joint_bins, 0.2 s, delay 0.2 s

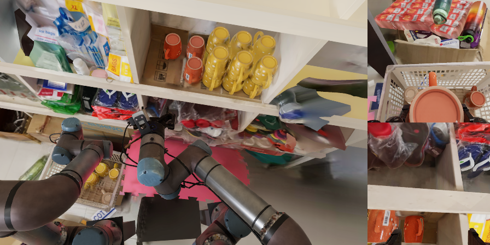R joints 124 -99 125 -170 -125 24, 440 -6 95, 87 -10 -48, 13 99 2, 87. L joints 82 -73 129 -119 -83 13, 332 400 -309, -43 17 -89, 38 93 0, 66. Camera 71 -15 937, 33 -10 -94, -14 -99 6

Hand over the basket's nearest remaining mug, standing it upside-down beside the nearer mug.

118 124 145 111 168 105 254 122 118 115 147 110 93 76
